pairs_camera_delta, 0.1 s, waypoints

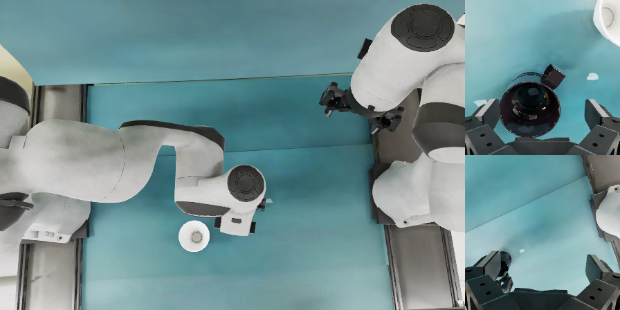R 237 -70 823, 1 27 96, 92 37 -11, 85. L 7 128 1081, -5 23 97, -99 -15 -2, 84. Camera 1180, 0 -24 -97

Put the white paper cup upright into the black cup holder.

R: position x=+1 y=+0 z=+0 rotation rx=+0.4 ry=+0.0 rz=-0.8 | L: position x=-27 y=+27 z=-32 rotation rx=+0.2 ry=-1.9 rz=+0.8 grip=-42
